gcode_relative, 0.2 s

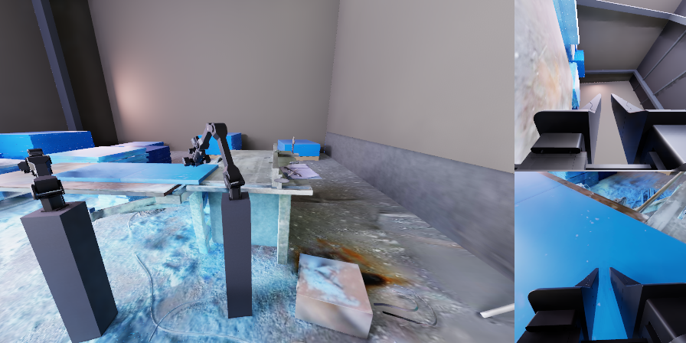R 469 -122 58, 62 37 -69, 51 -86 0, 16. L 543 907 126, 71 67 21, -16 -14 98, 15. Camera -842 -387 378, 95 -14 -28, -15 -99 0

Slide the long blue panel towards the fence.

T1 G91 G1 X-0.5 Y0.5 Z-4.4 A0.1 B-0.1 C0.2 S0.0
T2 G91 G1 X-0.2 Y0.1 Z-3.8 A0.0 B0.0 C0.3 S0.0
